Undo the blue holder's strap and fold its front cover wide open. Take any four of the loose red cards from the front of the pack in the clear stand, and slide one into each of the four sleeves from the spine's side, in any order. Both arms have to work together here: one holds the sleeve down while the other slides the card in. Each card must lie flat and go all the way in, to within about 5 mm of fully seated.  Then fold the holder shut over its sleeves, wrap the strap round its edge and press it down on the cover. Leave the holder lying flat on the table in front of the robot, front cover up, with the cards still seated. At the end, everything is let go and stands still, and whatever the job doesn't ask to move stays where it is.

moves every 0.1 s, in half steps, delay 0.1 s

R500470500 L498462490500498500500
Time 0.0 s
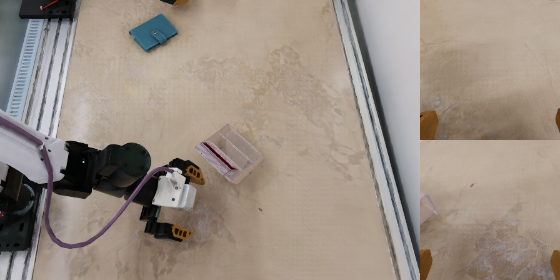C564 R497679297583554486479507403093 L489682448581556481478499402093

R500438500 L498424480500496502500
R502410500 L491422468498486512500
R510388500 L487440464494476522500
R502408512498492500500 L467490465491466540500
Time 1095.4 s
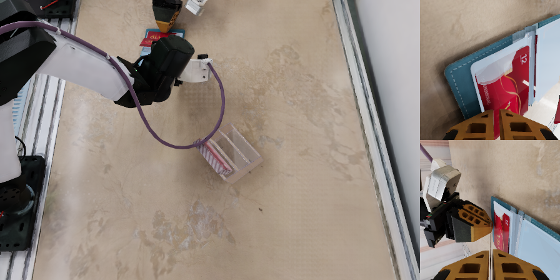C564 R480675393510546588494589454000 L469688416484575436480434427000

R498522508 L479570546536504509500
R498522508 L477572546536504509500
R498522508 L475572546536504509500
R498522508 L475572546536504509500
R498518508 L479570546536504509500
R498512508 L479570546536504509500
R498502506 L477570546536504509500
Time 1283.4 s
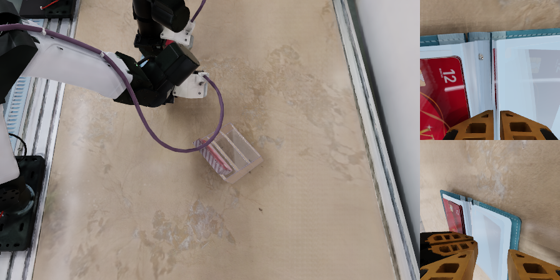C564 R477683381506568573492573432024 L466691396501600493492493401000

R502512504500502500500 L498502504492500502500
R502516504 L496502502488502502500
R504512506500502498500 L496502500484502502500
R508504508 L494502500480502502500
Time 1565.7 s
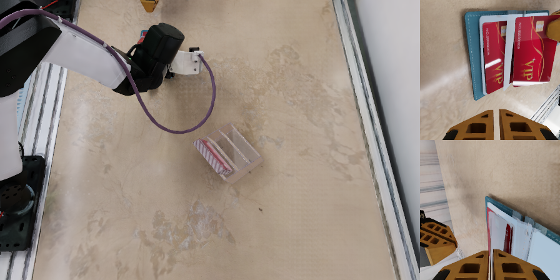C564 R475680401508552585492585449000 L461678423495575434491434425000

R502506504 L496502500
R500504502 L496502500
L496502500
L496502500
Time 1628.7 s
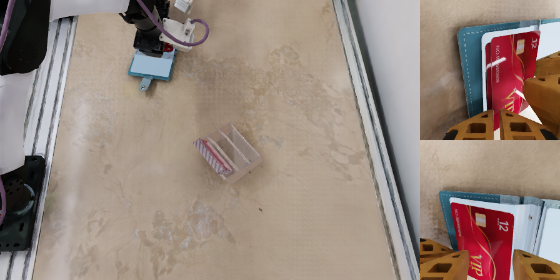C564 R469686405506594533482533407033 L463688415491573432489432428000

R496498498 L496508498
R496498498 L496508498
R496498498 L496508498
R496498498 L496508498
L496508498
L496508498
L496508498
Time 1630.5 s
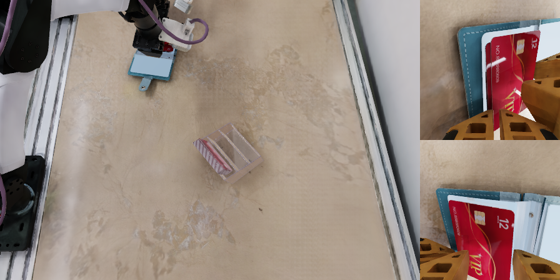C564 R468687406505595531482532407033 L463688415491573432489432428000

R504502512 L496508498
R504500512 L496508498
R504500512 L496508498
R504500512 L496508498
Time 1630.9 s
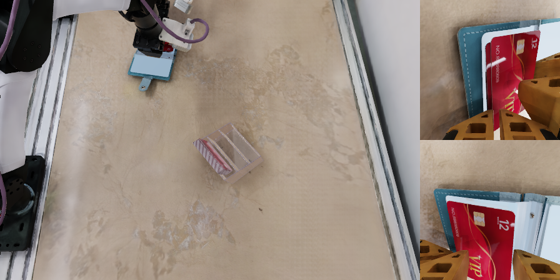C564 R468687406504595530482531407033 L463688415491573433489432428000

R504500512 L496508498
R504500512 L496508498
R504500512 L496508498
R504498512 L496508498
R504498512 L496508498
R504498512 L496508498
R504498512 L496508498
R504498512 L496508498
R506498512 L498498502
R504498510 L498490504
R506498510 L498486506
R504498510 L498482506
R506498510 L498474508
R506498508 L500466512
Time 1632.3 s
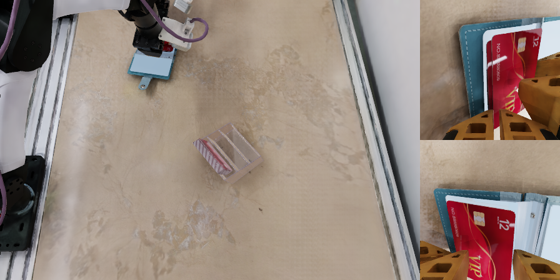C564 R468687406505595530482531407033 L462688416489575435489434426000

R506498506 L504452516498502494500
R506498502 L510440516496502490500
R506500498 L516440506492502488500
R506500496 L518446496490500486500
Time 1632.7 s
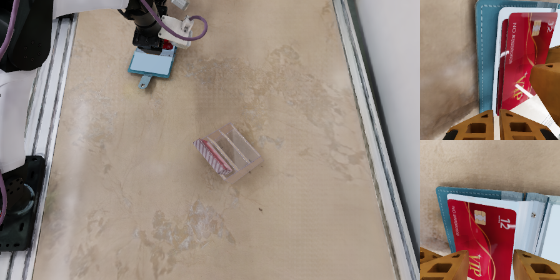C564 R468687408505595532483532407033 L460687420486578438491437423000

R506500494 L516460486488500488500
R506500494 L514464482486498490500
R506500494 L516466482486498488500
R506500494 L516466482486498488500
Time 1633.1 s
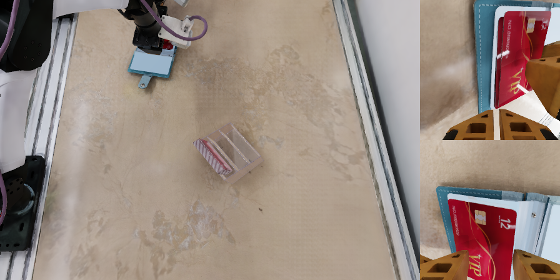C564 R468687408505595532483532407033 L460686421486578439491437423000

R506500494 L516466482486498488500
R506500494 L516466482486498488500
R506500494 L516466482486498488500
R504500494 L516468482486498490500
R502500496 L512474484488498492500
L510484488490500496500
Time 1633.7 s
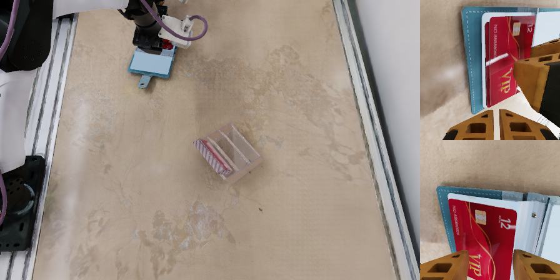C564 R468687408506595532483532407033 L461683420488577437489436424000

L510488490492500496500
L510490492494500496500
R502500496 L508490492494500496500
L508490492494500496500
L510490492494500496500
L508490492494500496500
L510490492494500496500
L508490492494500496500
L510490492494500496500
L510490492494500496500
L508490492494500496500
L508490492494500496500
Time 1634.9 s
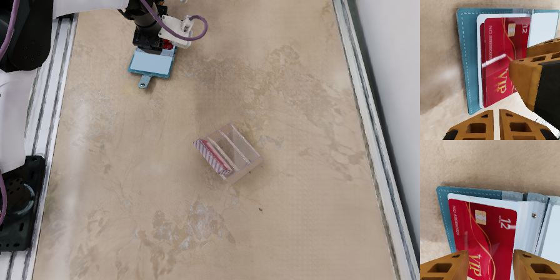C564 R468687408506595532483532407033 L461683420489576436489435425000

L508490492494500496500
L510490492494500496500
L510490492494500496500
L508492492
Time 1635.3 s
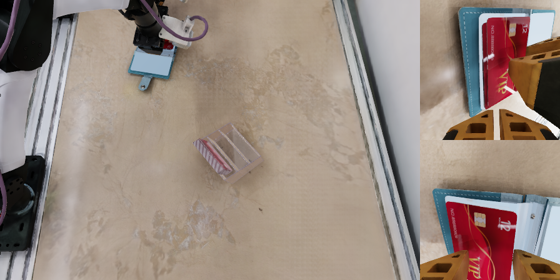C564 R469687408506595532483533407033 L461683420489576436489435425000

L510492494
L508492494
R498488486496504500500 L508492494
R498476474494508500500 L508492494
R497460470504506500500 L508492494
R495442468514502498500 L508492494
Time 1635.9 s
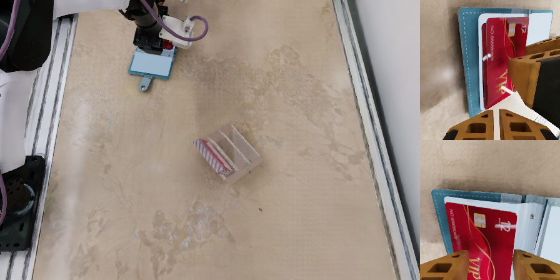C564 R468687407506595532482532407033 L461682419489576435489434425000

R491436456522502496500 L506494506488502498540
R493434458530500493500 L502498516480506502540
R489452454536498491487 L502500516482506502525
R489470450538496489486 L492506508488506506500
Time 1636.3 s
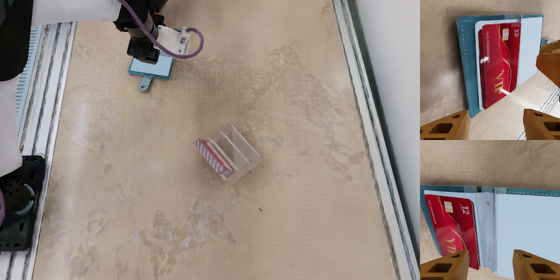C564 R467683397506593536479537410030 L463681421491572431487431429040

R491480450540494487483 L484510500494506508500
R495478458540494485490 L484512500498504508500
R502468486536492485495 L486512502500502510500
R504464496534492485491 L486514502500502510500
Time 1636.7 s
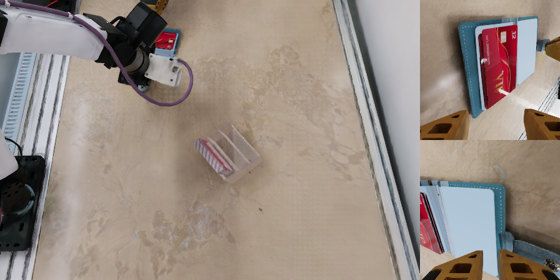C564 R463686383508588547477547415010 L463681421491570429484429431041

R504464500532492485491 L486514502500500512500
R498472488528492487500 L486514502500500512500
R498472490526492486500 L486514502500500512500
R500474500522492486500 L486514502500500512500
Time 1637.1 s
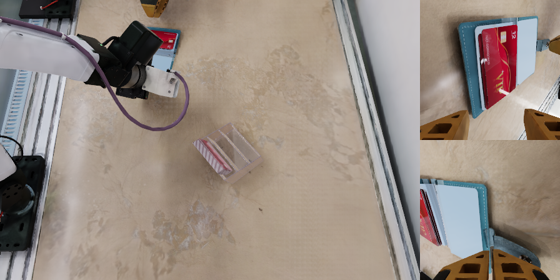C564 R463686379510582556479556420000 L463681421491570429484429431041

R502476506520492488500 L486514502500500512500
R502480508518494488500 L486512502500500510500
R502482504516494490500 L490506502500500508500
R500484502516494490500 L494502502
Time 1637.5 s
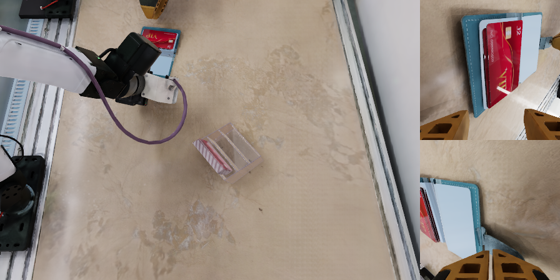C564 R463687377512579560480561423000 L462682421489570429486429431041

R502478508514494490500 L494502500
R504474510512494490500 L496502500
R504474512510496492500 L496502500
R502478510506496494500 L496502500
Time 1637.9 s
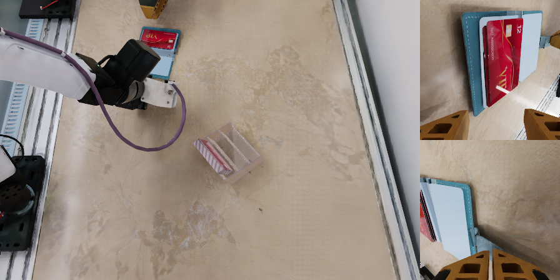C564 R463688377512578562481563425000 L462682421488570429487428431041

R502478510506498496500 L496502500
R502478510506498496500 L496502500
R502478508506498496500 L496502500
R502478508506498496500 L496502500
R502478510506498496500
R502478508506498496500
R502478510506498496500
R502478510506498496500
R502478508506498496500
R502478508506498496500
R502478510506498496500
R502480508506498496500
R502478510506498496500
R502478508506498496500
R502478508506498496500
R502478508506498496500
R502478510506498496500
R502478510506498496500
R502480508506498496500
R502480508506498496500
R502480508506498496500
R502480508506498496500
R502480508506498496500
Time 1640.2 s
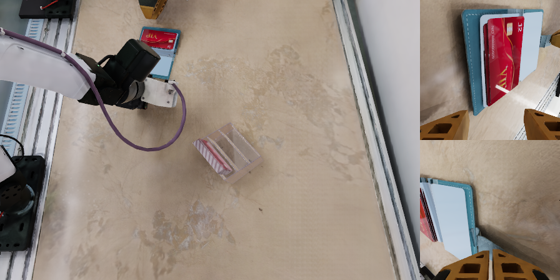C564 R463688377512578562481563425000 L461682421488570429487428431041

R502482508506498496500
R500488506
R500494504
R500498504
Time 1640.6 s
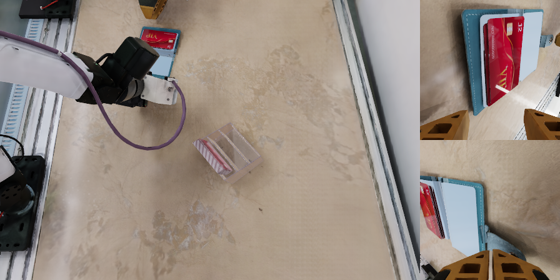C564 R463685377513576563482565426000 L461682421488570429487428431041

R500498504
R504502512 L500512500
R510508520502502496500 L502522498
R508516520 L502528496
R506526518498502498500 L506526494
R498540512 L512520490498500494500
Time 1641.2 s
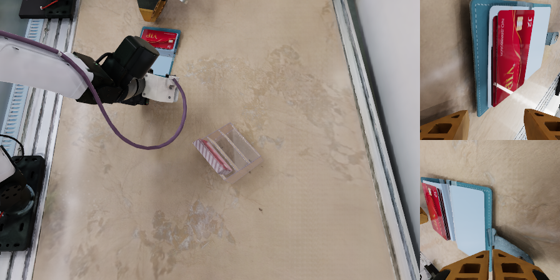C564 R464685379515574565484567428000 L460685421485569429490428432041

R494544506494502504500 L514516488498500492500
R498538502494504504500 L512512488498500492500
R498538500494504504500 L510508492500498494500
R496542498494504504500 L510504492500500494500
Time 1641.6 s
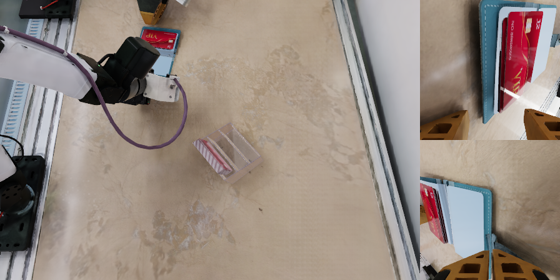C564 R464687380514574566485567428000 L460687421486569429490427432041

R494542498492504504500 L510504492
R494538496492504504500 L510502494502500494500
R492534496492504504500 L512500498502502492500
R492528496494502504500 L510500498502502492500
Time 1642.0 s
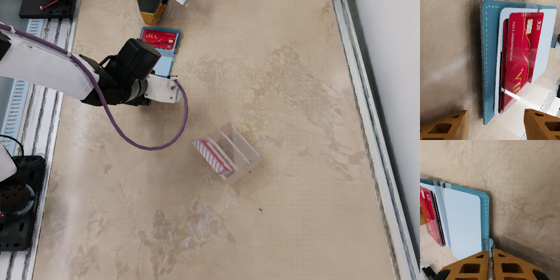C564 R464688381515574566484568428000 L460687421486569429490427432041

R490526498494500504500 L510500496502502492500
R490526496494500504500 L510500496502502492500
R490528496494500504500 L510500496502502492500
R490528496494500504500 L512500496502502492500
R490528496494500506500 L510500496502502492500
R490528496494500504500 L510500498502502494500
R490528496494500504500 L510500498502502494500
R490528496494500504500 L510500496502502494500
R490528496494500504500 L510500498502502494500
R490528496494500504500 L510500498502502494500
R492526496494500504500 L510500498502502494500
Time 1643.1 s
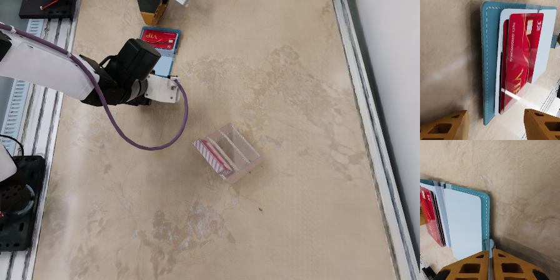C564 R464688381515573566485568428000 L461687421486569429490427432041

R492522496494502504500 L510500498502502494500
R490522494492502506500 L510500498502502494500
R490522494492502506500 L510500498502502494500
R490522492492500506500 L510500498502502494500
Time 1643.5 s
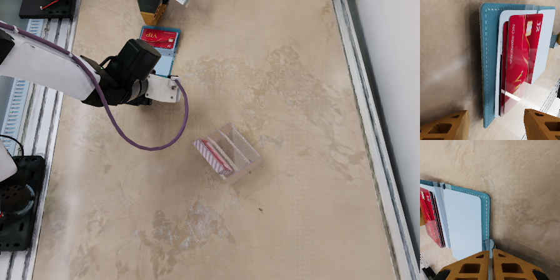C564 R465688381515573567485568429000 L461687421486569429489427432041

R488520494492500506500 L508500498
R488520494492500506500 L508498500
R490522494492502506500 L506498500
R490522494492502506500 L506498502
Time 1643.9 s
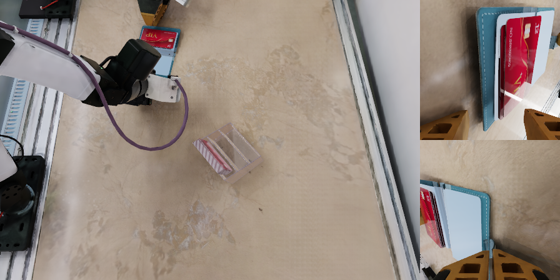C564 R465688381515573567485568429000 L461687420487569429488428432041

R490520494492500506500 L506498502
R488520494492500506500 L506498502
R488520494492500506500 L506498502
R488520494492500506500 L506498502
R488520494492500506500 L506498502
R488520494492500506500 L506498502
R488520494494500506500 L504498502
R488520494494500506500 L504500502
R488520494492500506500
R490520492492502506500
R488520492492502506500 L500498490
R488520494492500506500 L500496482498498498500
R488520492492500506500 L498494476
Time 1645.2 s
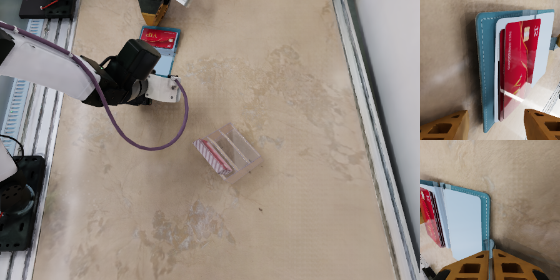C564 R465688381515573567485568429000 L462687420487569429487428432041

R488520492492500506500 L496492476
R488520494492500506500 L492488476
R488520494492500506500 L488486478
R490520492492500506500 L484476480
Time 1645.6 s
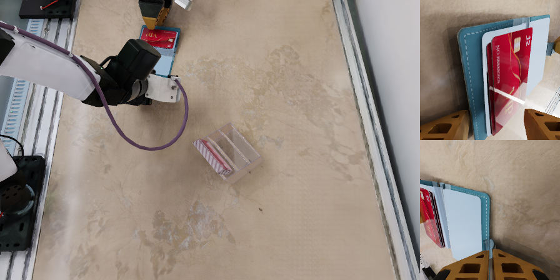C564 R465688381515573567485568429000 L463687417488570430486429431041

R488520492492500506500 L482468482496498506500
R488520492492500506500 L480462482496498506500
R488520492492500506500 L480460482496498508500
R488520492492502506500 L480456480496498508500
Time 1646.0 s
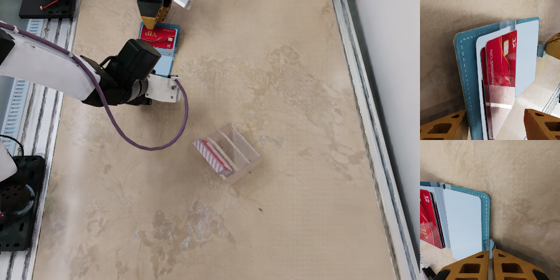C564 R465688381515573567485568429000 L463684414489571430485429431041

R488520492492500506500 L480452478496496508500
R488520492492500506500 L482452476496496508500
R488520492492500506500 L483452472496496508500
R488520492492502506500 L489456468494498506500
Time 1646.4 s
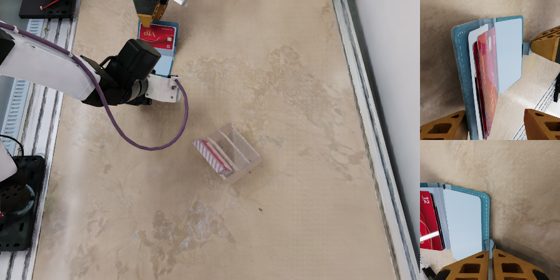C564 R465688381515573567485568429000 L461679411489571430485430431041

R488520492492500506500 L495458466494498502500
R490520492494500506500 L495462466496496502500
R490520492494500506500 L493466468496496502500
R488520492492502506500 L494470474
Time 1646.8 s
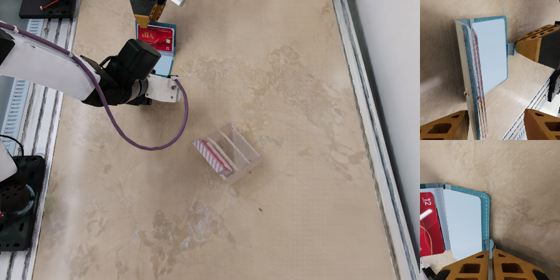C564 R465688381515573567485568429000 L460675407488571430485430431041

R488520492494500506500 L498478478
R490520492494500506500 L502480478498496498500
R488520492492500506500 L502482476
R490520492494500506500 L504482482
